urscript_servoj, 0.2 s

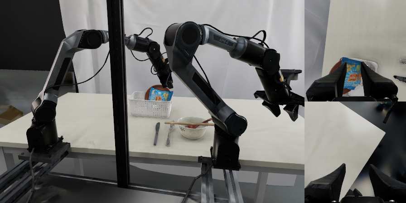R joints -66 50 -25 3 37 -16, 92 -492 156, 24 -50 -83, -82 -56 10, 48. L joints -47 120 -101 11 40 36, 397 -100 170, 50 -35 -79, -86 -9 -50, 28. Camera -616 -167 413, 94 14 -31, 15 -99 0
servoj([-1.1448, 0.8669, -0.4431, 0.0562, 0.6410, -0.2729]) # right
rq_move(132) # right
servoj([-0.8246, 2.0892, -1.7649, 0.1933, 0.6973, 0.6342]) # left
rq_move(185) # left

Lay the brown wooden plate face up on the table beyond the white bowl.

servoj([-1.1521, 0.8622, -0.4565, 0.0606, 0.6347, -0.2632]) # right
rq_move(131) # right
servoj([-0.7230, 2.0894, -1.7525, 0.3135, 0.6956, 0.7152]) # left
rq_move(183) # left
